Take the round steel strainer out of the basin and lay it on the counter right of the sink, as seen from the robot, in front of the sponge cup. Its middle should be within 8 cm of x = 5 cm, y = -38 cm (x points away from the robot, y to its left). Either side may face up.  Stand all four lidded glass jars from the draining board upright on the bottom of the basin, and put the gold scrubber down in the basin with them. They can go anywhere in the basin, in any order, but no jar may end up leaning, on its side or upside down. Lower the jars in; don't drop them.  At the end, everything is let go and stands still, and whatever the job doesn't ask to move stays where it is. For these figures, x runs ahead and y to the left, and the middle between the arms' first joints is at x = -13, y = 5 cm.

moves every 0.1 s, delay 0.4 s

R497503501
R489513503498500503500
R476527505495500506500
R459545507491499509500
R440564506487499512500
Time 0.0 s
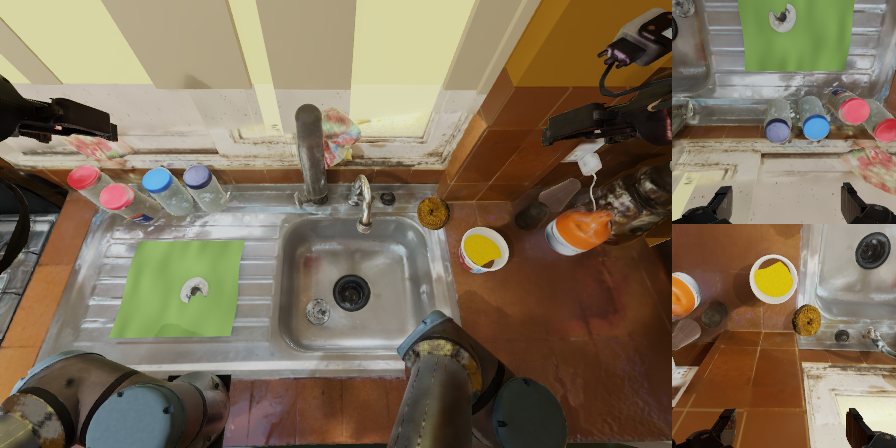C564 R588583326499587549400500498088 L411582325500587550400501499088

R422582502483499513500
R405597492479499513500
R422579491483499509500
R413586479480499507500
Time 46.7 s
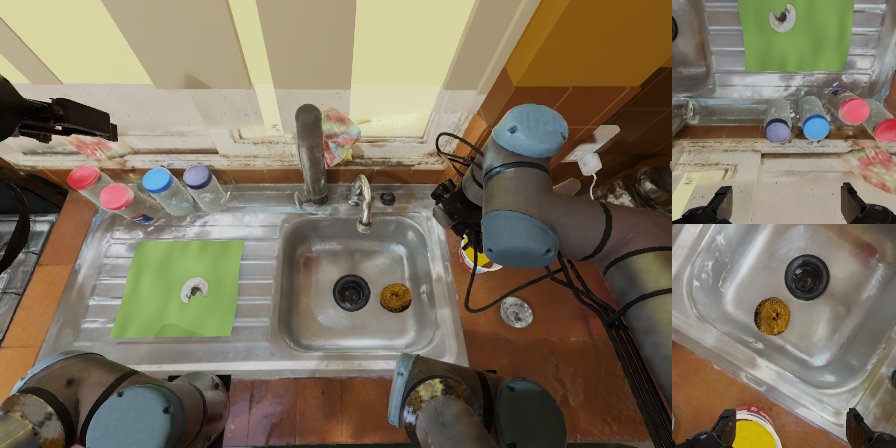C564 R565647317505600503449500586088 L411582325500587550400501499088

hold
hold
L499503502499498500500
L495510509498493498500
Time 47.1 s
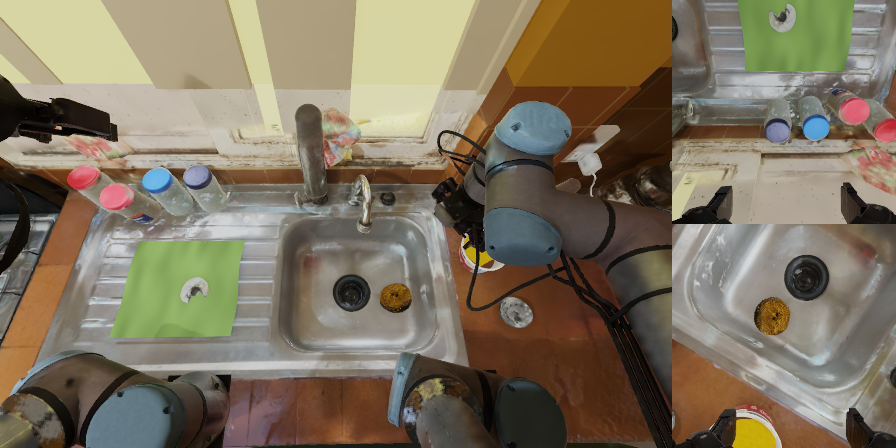C564 R566646317505600503449500586088 L411582325500587550400501499088

L488522519495485497500
L478537531493476495500
L468554541490466493500
L456570547489457491500
L445585548487450491500
L435598545487445490500
L447579533490457493500
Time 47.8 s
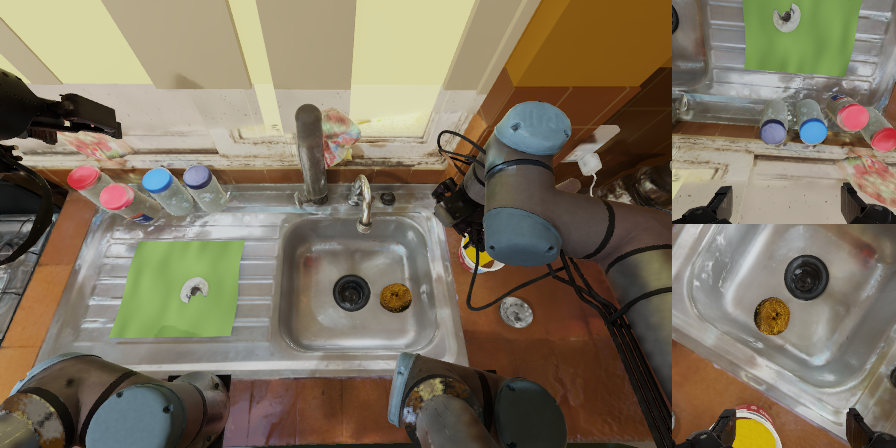C564 R566646317505600503449500586088 L409586329497588547401503488088

L441586527490455493500
L437591519490454494500
L432599513490451495500
L430601506490450495500
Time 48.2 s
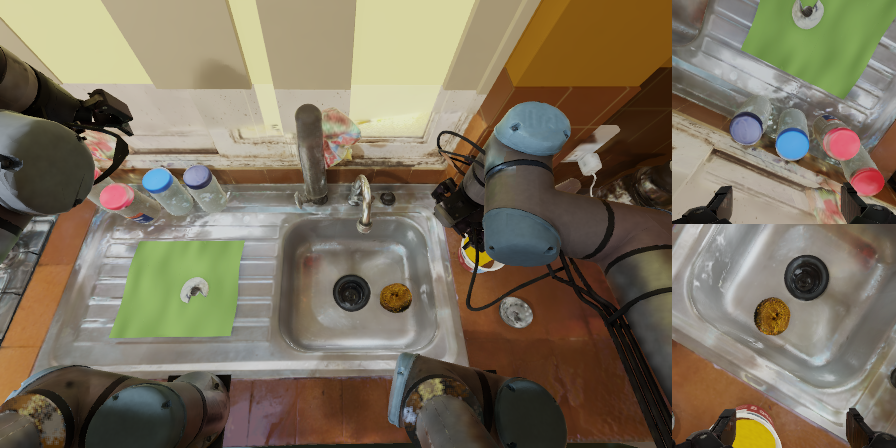C564 R566646317505600503449500586088 L397605340488593535413507451088

L434596500491453496500
L443583495492460497500
L457563493494470498500
L472542494496480499500
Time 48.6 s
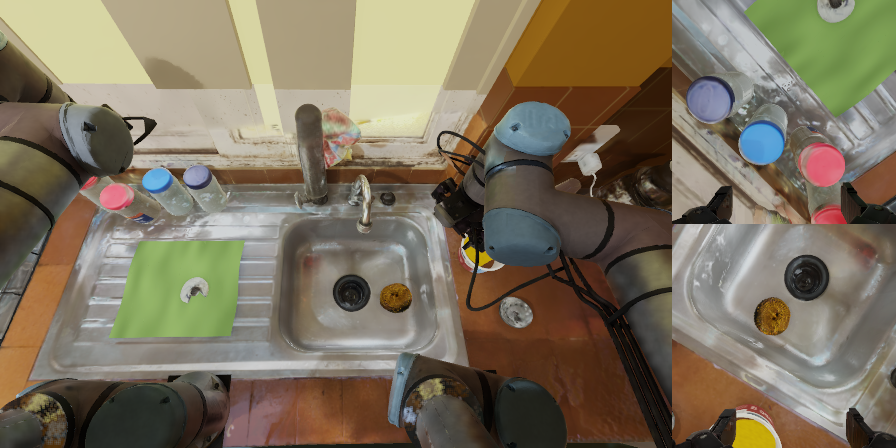C564 R566646317505600503449500586088 L383626346482596521438506422088

L484525496498489500500
L491513498499494500500
L496507499
L498503499
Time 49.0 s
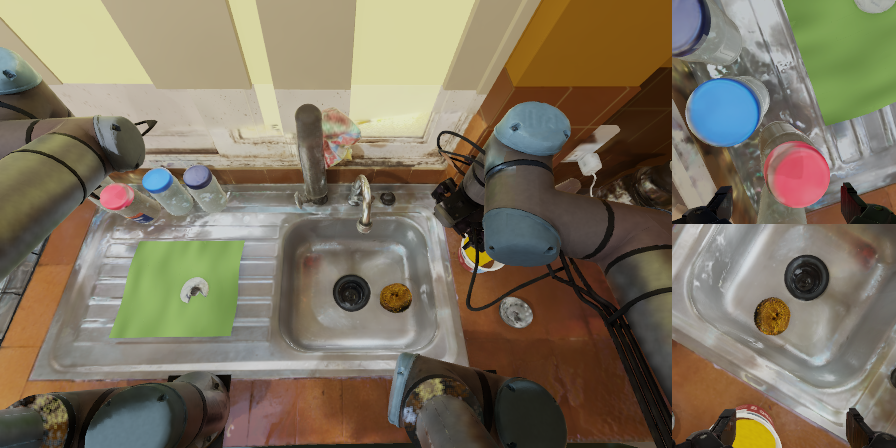C564 R566646317505600503449500586088 L369646346480598508468501405088

L499502499
hold
hold
hold
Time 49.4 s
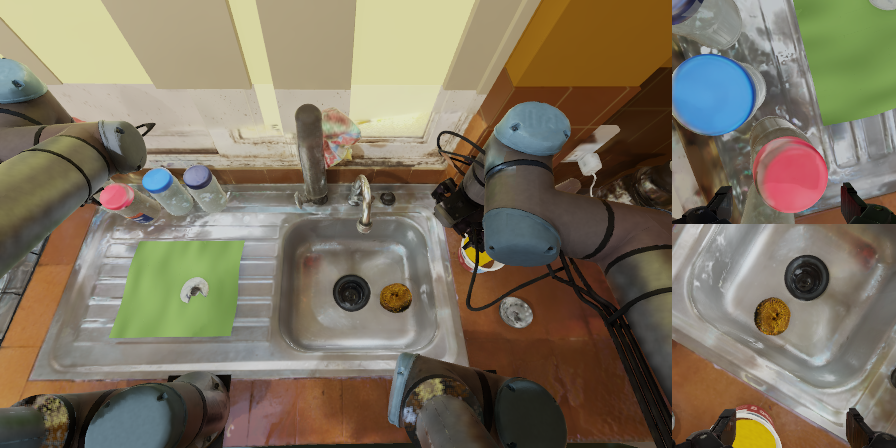C564 R566646317505600503449500586088 L366651345480598505475500403088

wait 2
L500504500503500500500
L500508500506500499500
L500511500509500499500
L500511500510501498500
L500509500509501499500
L500509500507501499500
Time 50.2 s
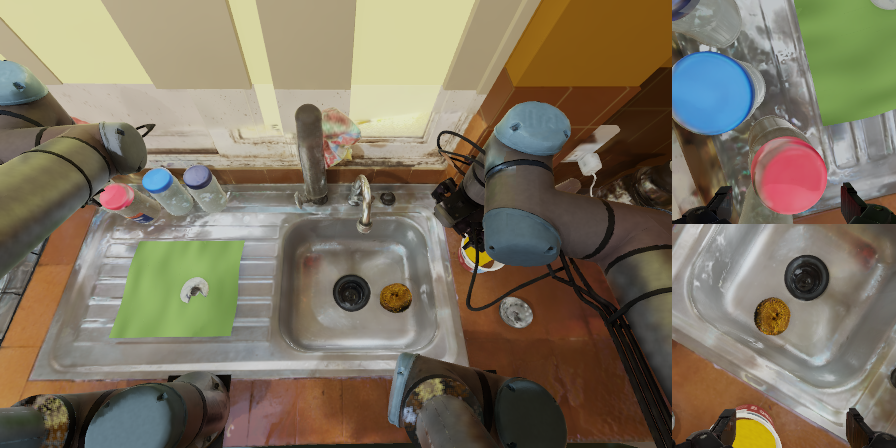C564 R566646317505600503449500586088 L366652345480598505476500403088

L500508500505500499500
L500508501504500499500
L501508501504500499500
L501508501503500499500
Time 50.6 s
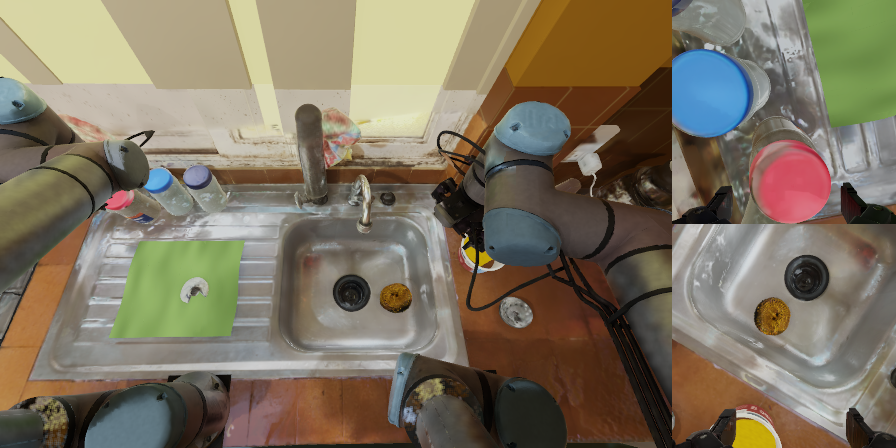C564 R566646317505600503449500586088 L366654345481597512476507403088

L501508501
L500508501502500500500
L500507501
L500506501502500500500
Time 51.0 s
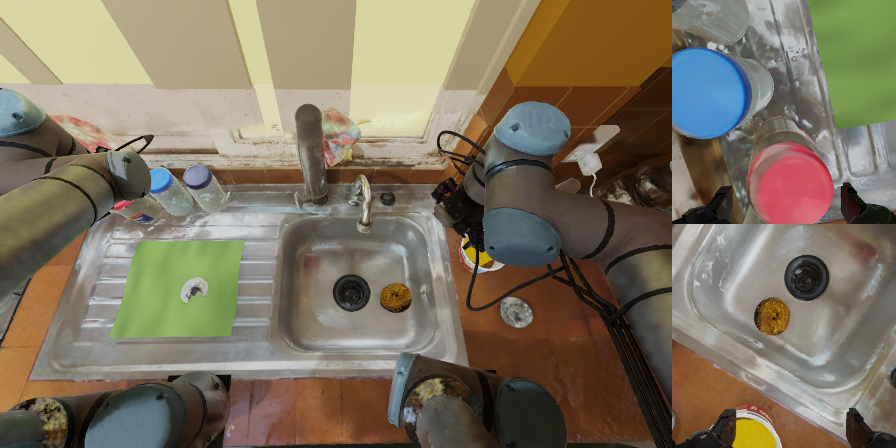C564 R566646317505600503449500586088 L366656345481597516476511404088

L500506501
L500505501
L500505500
L501504500502501499500
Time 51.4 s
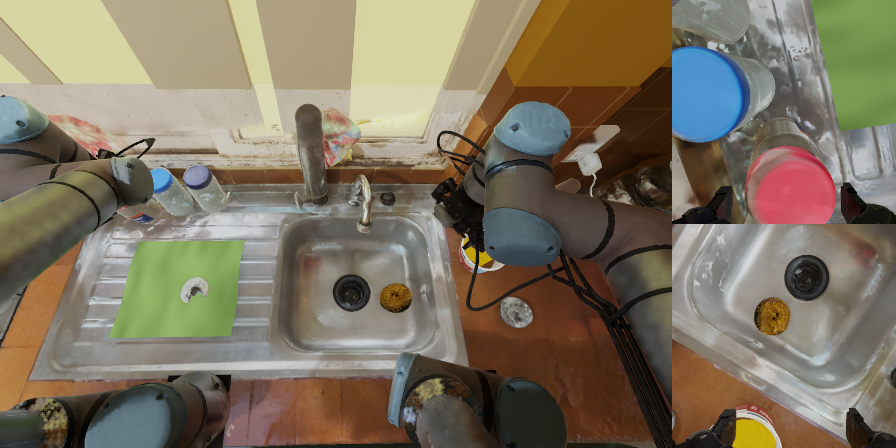C564 R566646317505600503449500586088 L366658345482597518476513404088

L501504500
L501504501
L500504501
L500504501
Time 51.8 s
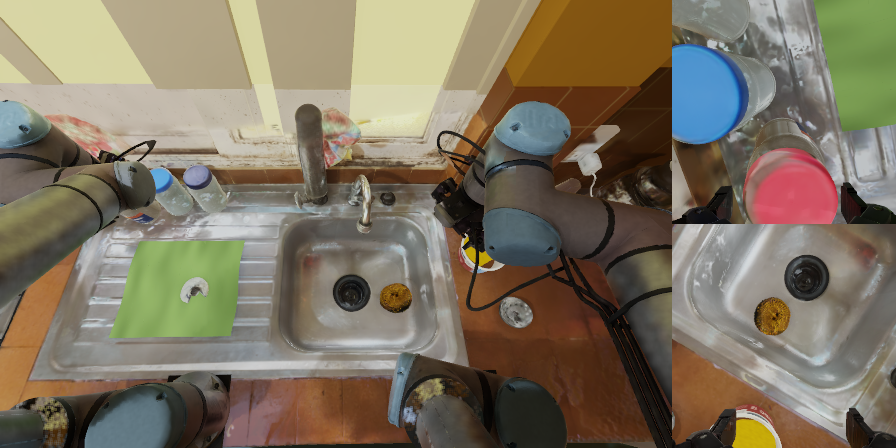C564 R566646317505600503449500586088 L366659345482596519476514404088

L500504501501500500500
L500505501
L501504500
L501503500
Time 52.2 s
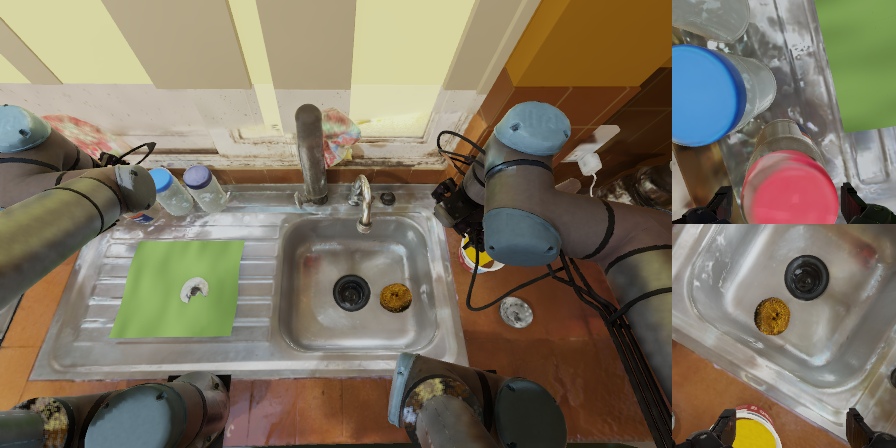C564 R566646317505600503449500586088 L366660345482596520475516404088

L501502500
hold
hold
L500500501501500500460
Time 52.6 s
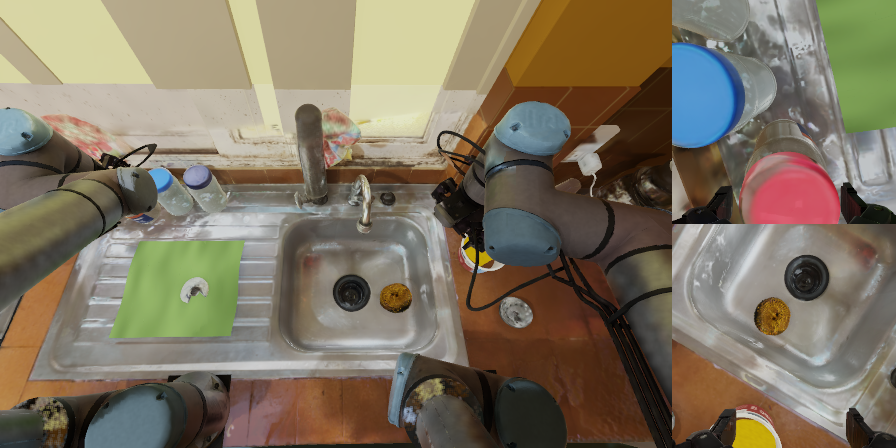C564 R566646317505600503449500586088 L366661345482596521475516404088

L500500501501500500460
L500500500501500500460
hold
L500500500500500500460
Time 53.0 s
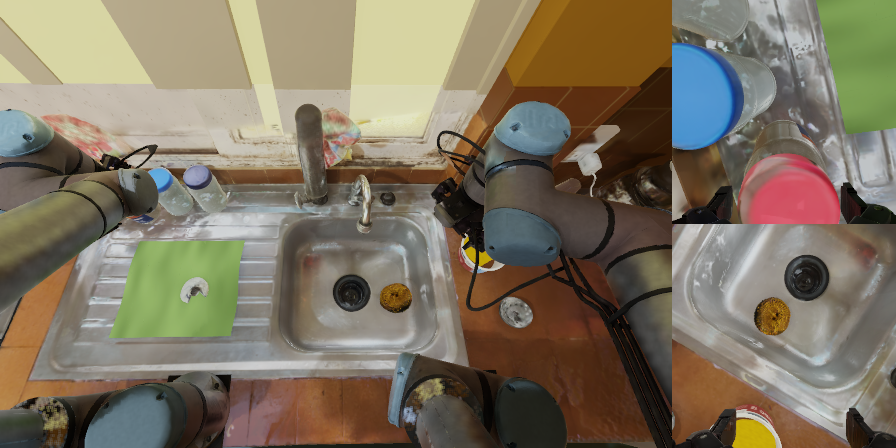C564 R566646317505600503449500586088 L366662345482596521475516404088

L500500499500500500460
L500500499499500500460
L499494499499500500460
L499488498
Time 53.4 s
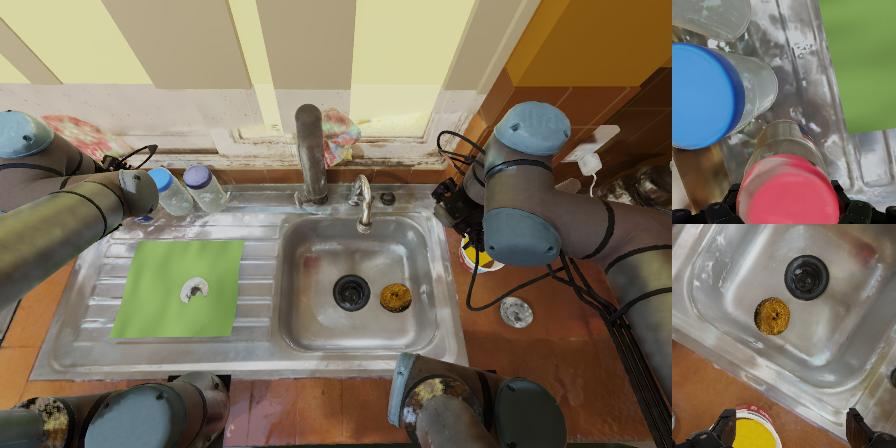C564 R566646317505600503449500586088 L366662346482596522475517405072

L501477492
L503465487
L510458474
L517453463
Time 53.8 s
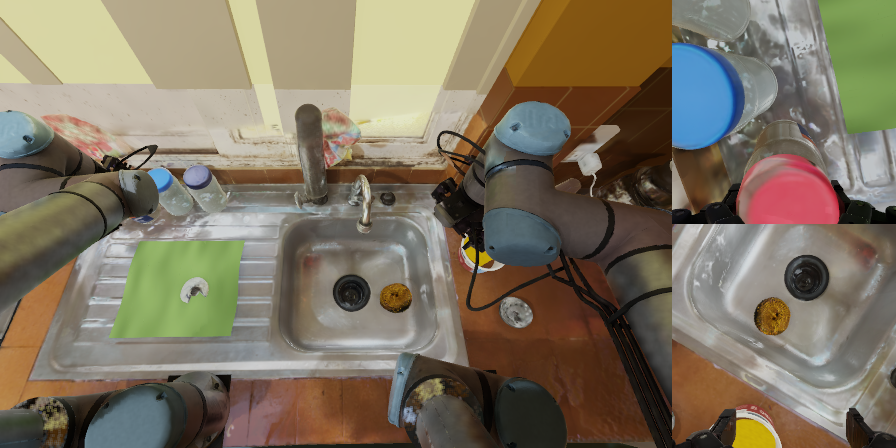C564 R566646317505600503449500586088 L366662345482596522475517405072

L524451453
L528453446
L531453442
L532454441
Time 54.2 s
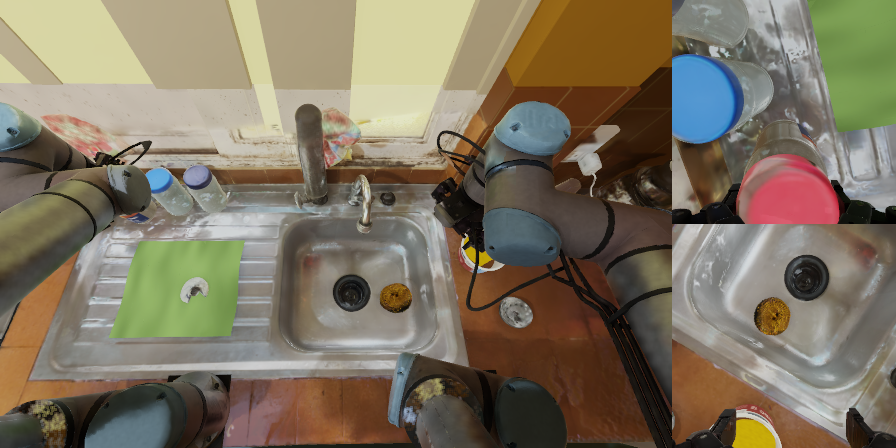C564 R566646317505600503449500586088 L367655342482596521475517405072

L532454440
L533455439
L529459445
L526464450
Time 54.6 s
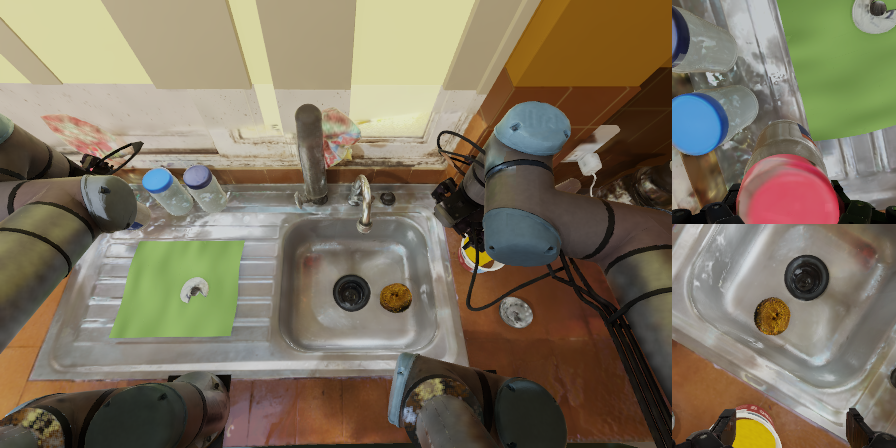C564 R566646317505600503449500586088 L373643330482596521475517405072

L518474464
L511483477
L506491487
L503495493
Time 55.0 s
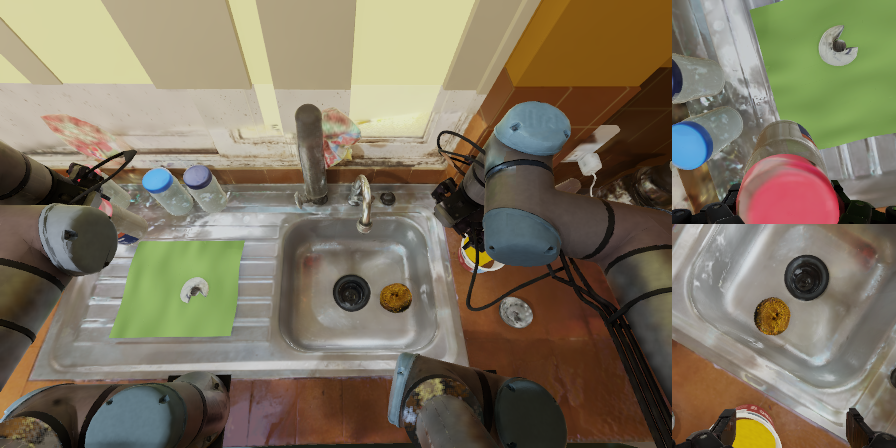C564 R566646317505600503449500586088 L381633317482596521475517405072

L501497497
L500498498
hold
hold
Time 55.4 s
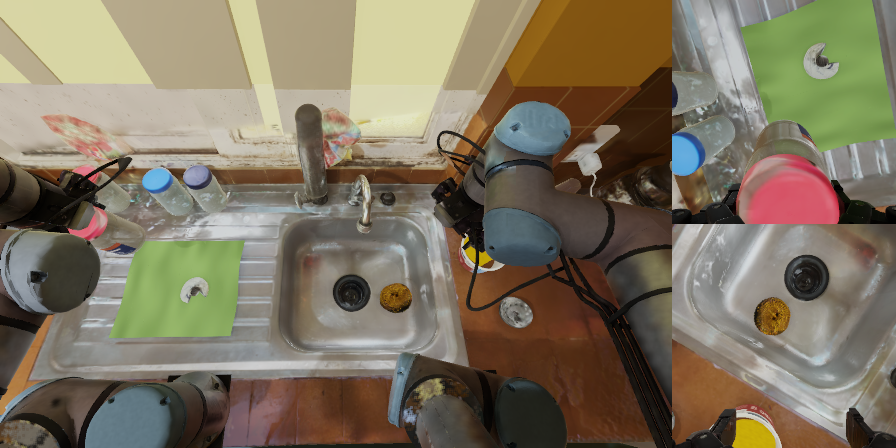C564 R566646317505600503449500586088 L384628310482596521475517405072

hold
hold
hold
hold
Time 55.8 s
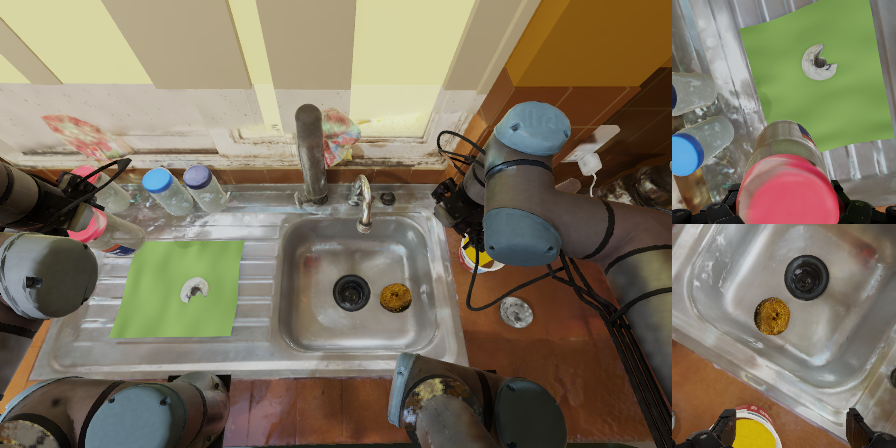C564 R566646317505600503449500586088 L385627309482596521475517405072

L503501503
L512502508500502499490
L525504516500503499490
L543506525499506498490
L562508533498508498490
L581511538497510497490
L600514539497512497490
L618517536496514498490
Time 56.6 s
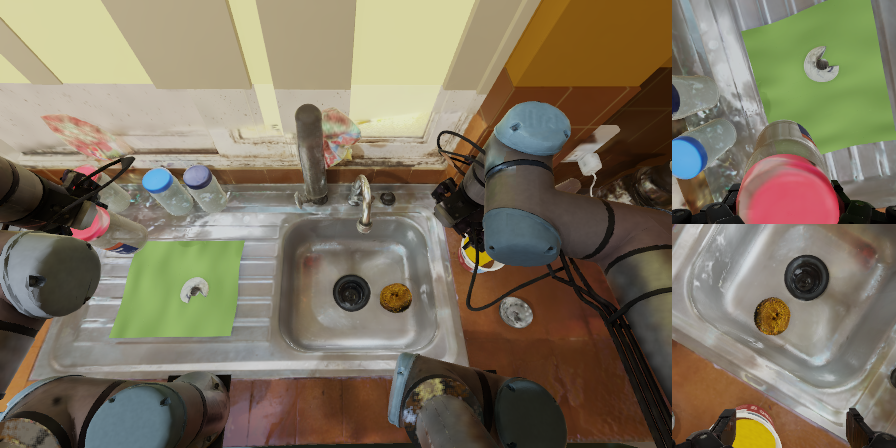C564 R566646317505600503449500586088 L387628311483596521474517405072

L634519528496515498490
L607515518497512499490
L615516509497512500490
L623518498497513500490
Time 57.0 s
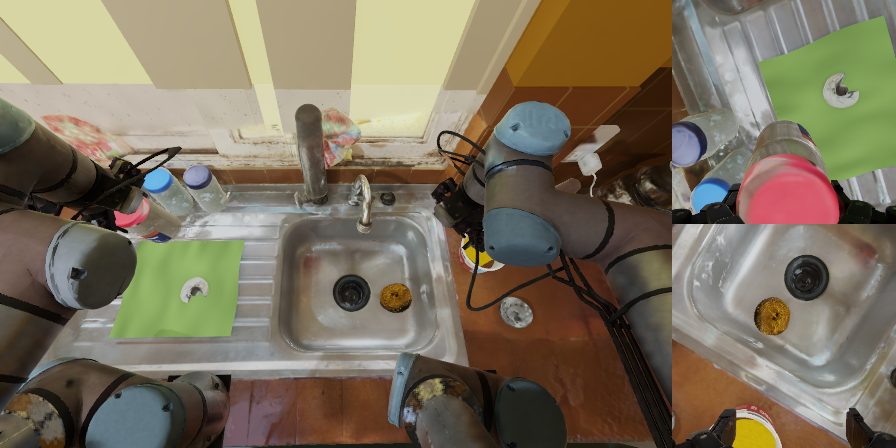C564 R566646317505600503449500586088 L401630318486597521469515406072

L638521486496514501490
L611517485497512501490
L616518473497512501490
L617519461498513502490
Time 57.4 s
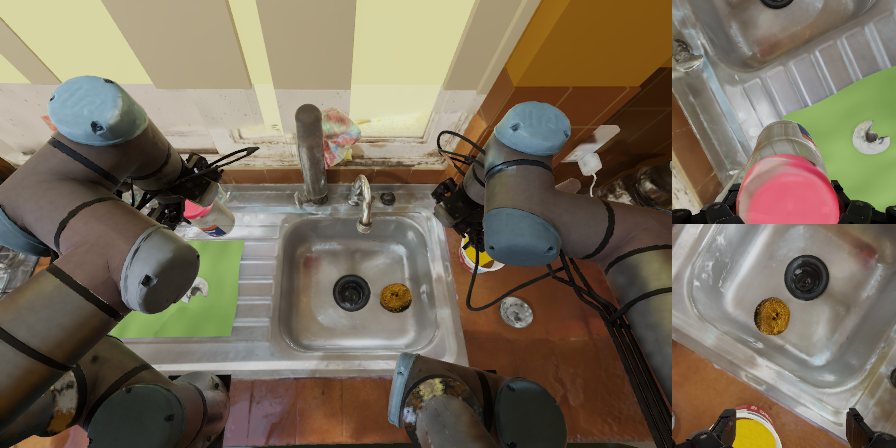C564 R566646317505600503449500586088 L433634325489598519457513411072

L622521449498514502490
L596517456499511502490
L592517448499511502490
L585517443499510502490
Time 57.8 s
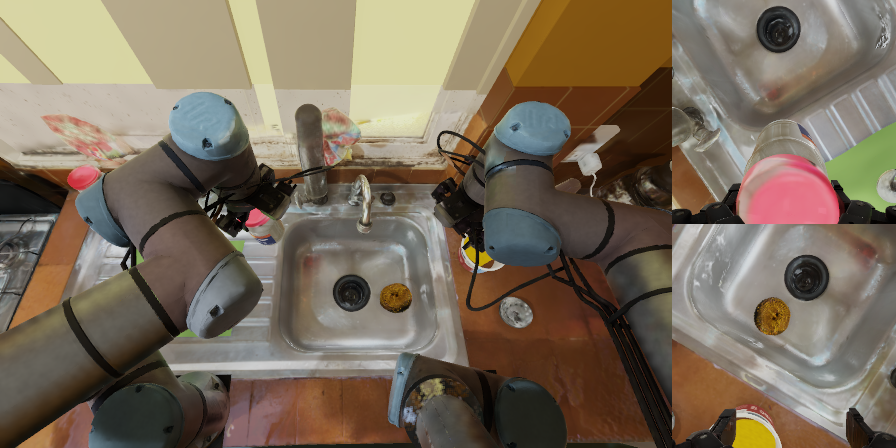C564 R566646317505600503449500586088 L462639322491598517448510415072

L582517438499510502490
L575517438500510502490
L562515444500508502490
L545511456500506501490
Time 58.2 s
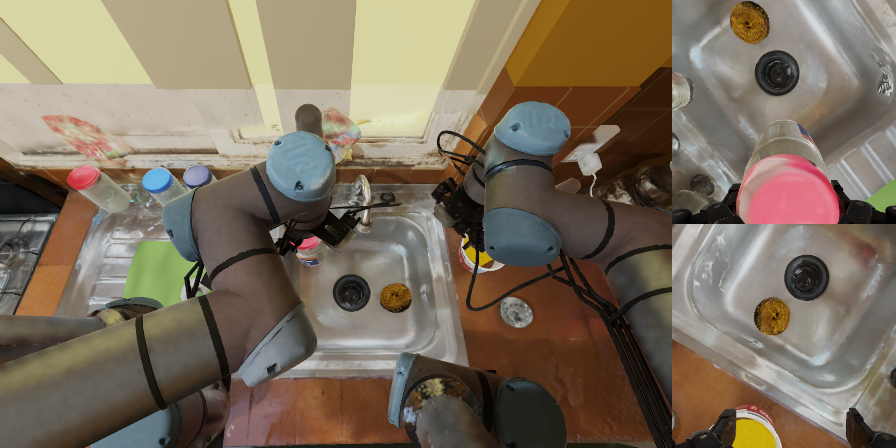C564 R566646317505600503449500586088 L487643311491598517439508421072

L528507471500504501490
L516504483
L508502491
L504501495
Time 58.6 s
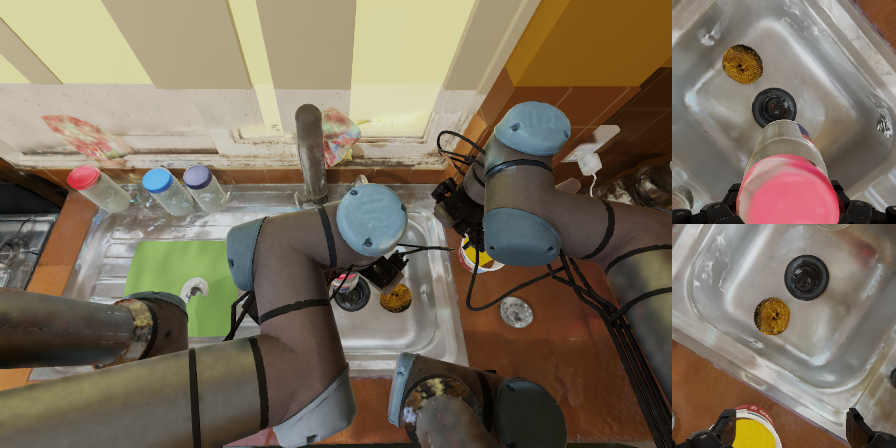C564 R566646317505600503449500586088 L505647297490598517433507426072

L502501497
L501501498
hold
hold
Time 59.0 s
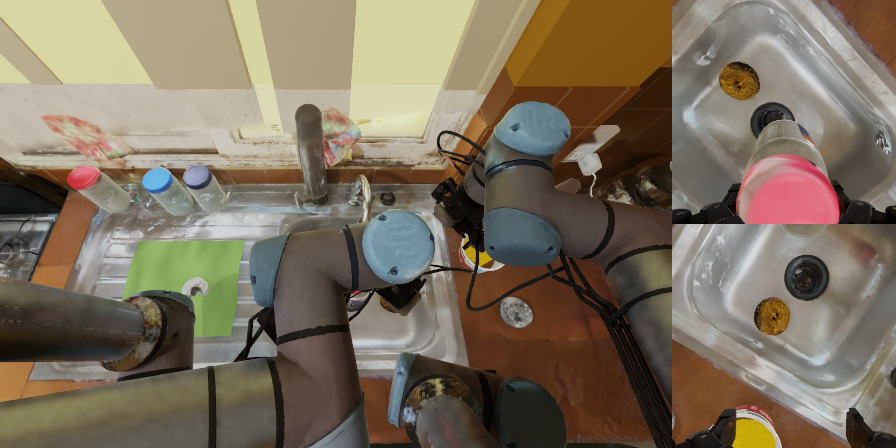C564 R566646317505600503449500586088 L510648292490598518431506428072

hold
L502506500
L510521498499503500490
L520544495499507501490
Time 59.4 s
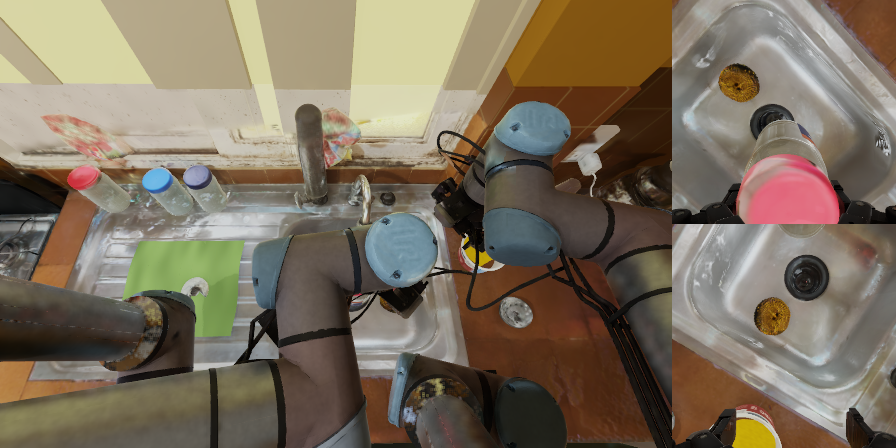C564 R566646317505600503449500586088 L511648291490598518431506428072

L528570491498511502490
L532592487497514502490
L531608483497516502490
L524614480497517502490
L516610479497517502490
L507597480497515502490
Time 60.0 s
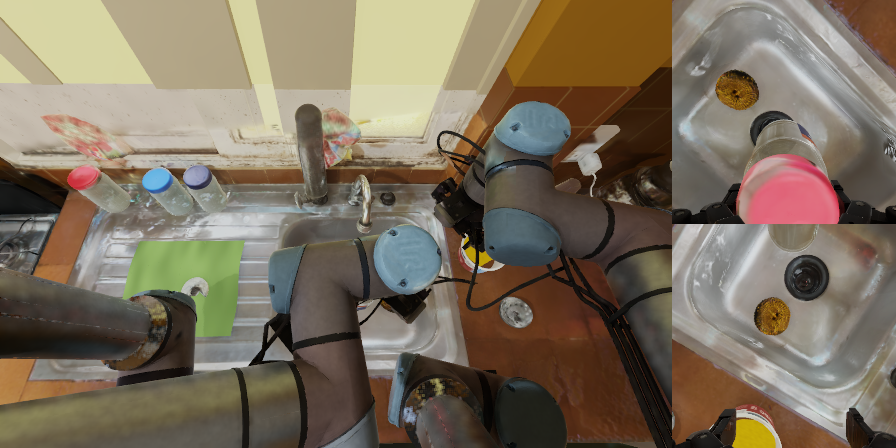C564 R566646317505600503449500586088 L515657290491598517428505431072

L502574484498512502490
L499549489498508502490
L498529494499505501490
L498515497499503501490
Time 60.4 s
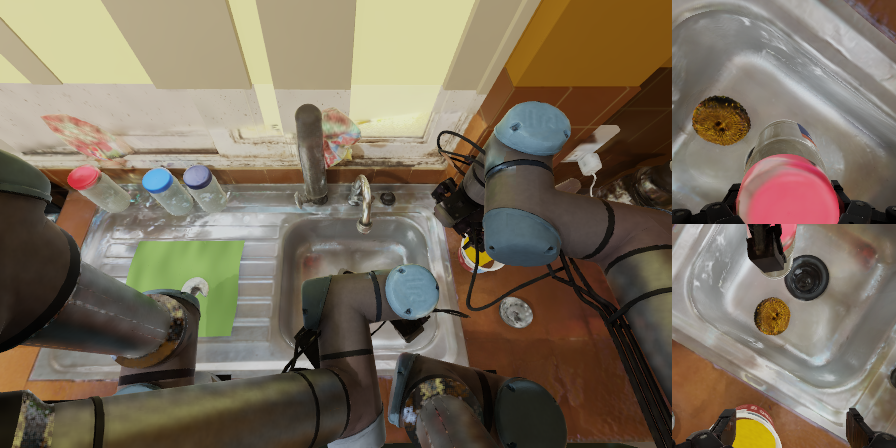C564 R566646317505600503449500586088 L522683286491598516419502441072

L499507499
L499503499
hold
hold
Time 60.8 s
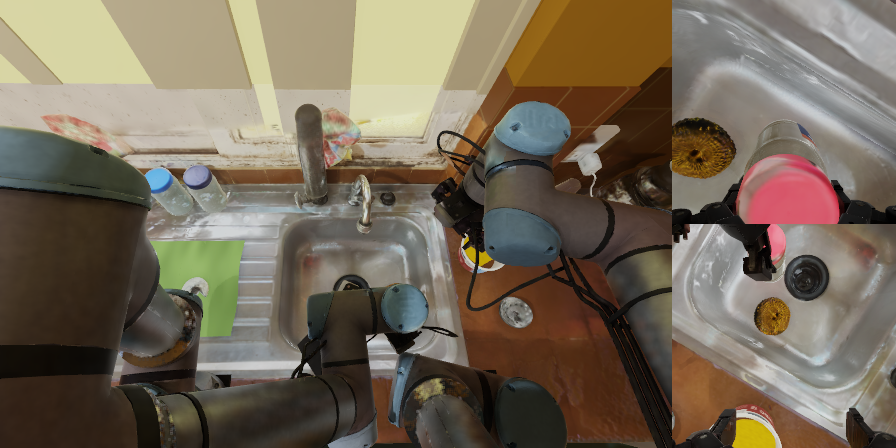C564 R566646317505600503449500586088 L523697282491598515415500448072

hold
hold
L500501500
L500502500
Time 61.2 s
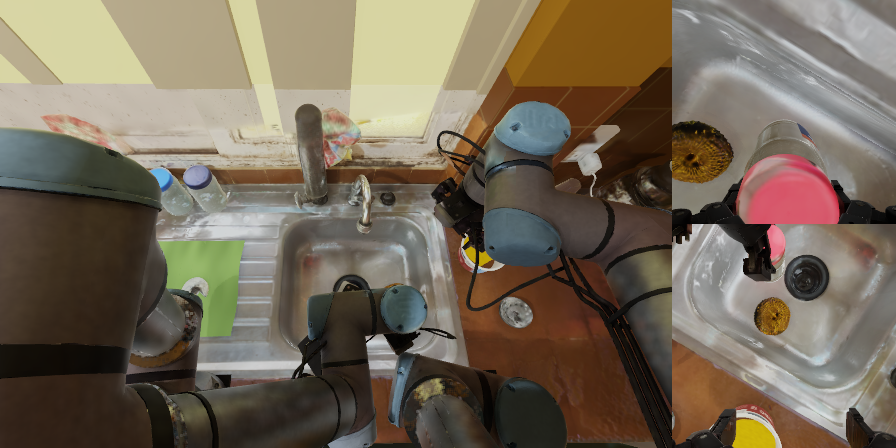C564 R566646317505600503449500586088 L522699282491598515414500449072

L500502500
L500503500
L500503500
L500503500
L500504500
L500504501
L500504501
L500504501
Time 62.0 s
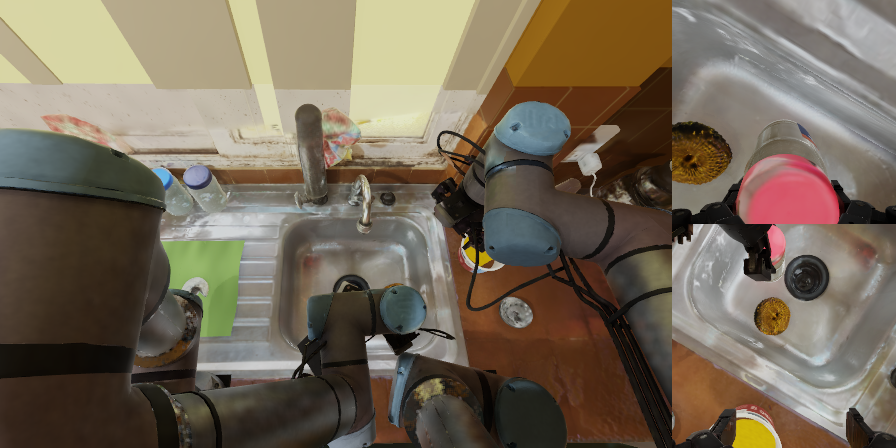C564 R566646317505600503449500586088 L522699282491598515414499449072

L500504500
L500503500
L500503500
L500503500
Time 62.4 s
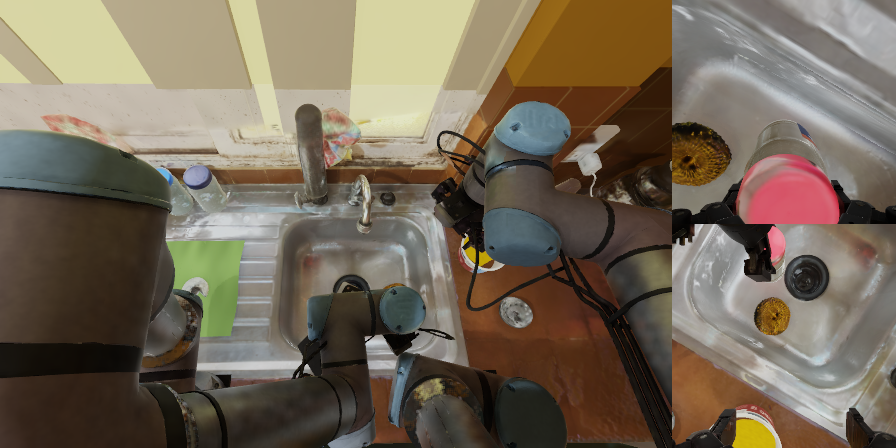C564 R566646317505600503449500586088 L522700282491598515414499449072

L500500500
hold
L499499500
L499498500
